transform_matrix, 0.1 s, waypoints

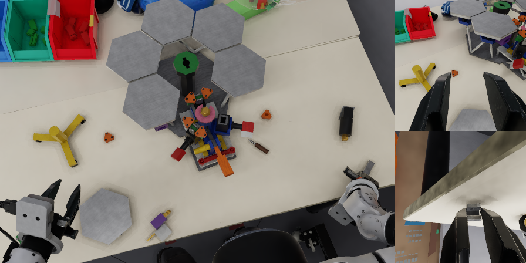R 179 -346 17, 40 -49 -77, 78 63 1, 14. L 252 265 234, 83 -41 -38, -44 -90 0, 31. Camera 83 70 929, 30 -7 -95, -22 -98 0
right matrix: -0.480 0.779 0.403 0.179 0.603 0.627 -0.493 -0.346 -0.637 0.007 -0.771 0.017; gripper: 0.014
left matrix: 0.340 -0.440 0.831 0.252 -0.166 -0.898 -0.407 0.265 0.925 0.000 -0.379 0.234; gripper: 0.031

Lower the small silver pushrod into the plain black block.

right matrix: -0.483 0.777 0.403 0.180 0.604 0.629 -0.489 -0.346 -0.634 0.008 -0.773 0.017; gripper: 0.000
left matrix: 0.337 -0.437 0.834 0.252 -0.165 -0.899 -0.405 0.265 0.927 -0.001 -0.375 0.234
